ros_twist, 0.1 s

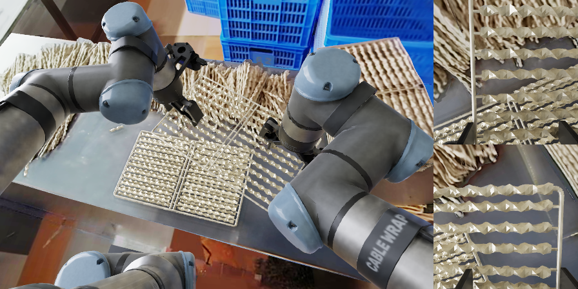R 352 -36 150, 4 7 -100, -40 -91 -8, 88. L 420 240 153, 4 -9 -100, -41 -91 6, 88. Camera 73 0 757, 41 20 -89, 22 -97 -11

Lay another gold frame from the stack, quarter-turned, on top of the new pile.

right_twist: {linear: {x: -0.007, y: 0.033, z: 0.000}, angular: {x: 0.00, y: 0.00, z: 0.10}}
right_gripper: {position: 0.087}
left_twist: {linear: {x: -0.037, y: 0.039, z: 0.000}, angular: {x: 0.00, y: 0.01, z: 0.10}}
left_gripper: {position: 0.088}
